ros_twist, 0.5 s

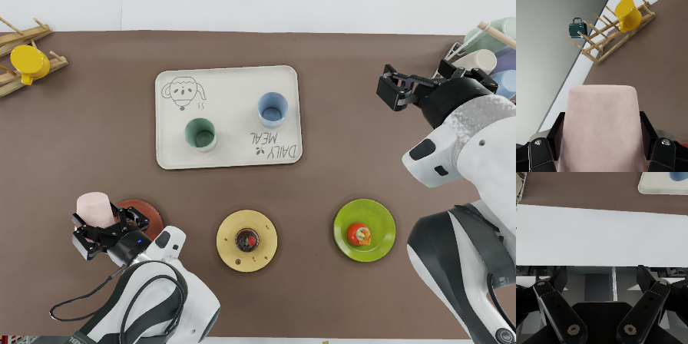R 674 -252 357, 74 8 -67, -9 100 2, 87. L 447 343 156, 58 77 -27, 38 -55 -74, 69. Camera 443 -1 862, 12 -1 -99, 0 -100 1

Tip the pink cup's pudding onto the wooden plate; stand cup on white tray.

right_twist: {linear: {x: 0.000, y: 0.000, z: 0.000}, angular: {x: 0.00, y: 0.00, z: 0.00}}
right_gripper: {position: 0.087}
left_twist: {linear: {x: 0.019, y: -0.011, z: 0.002}, angular: {x: 0.19, y: 0.62, z: -0.05}}
left_gripper: {position: 0.029}
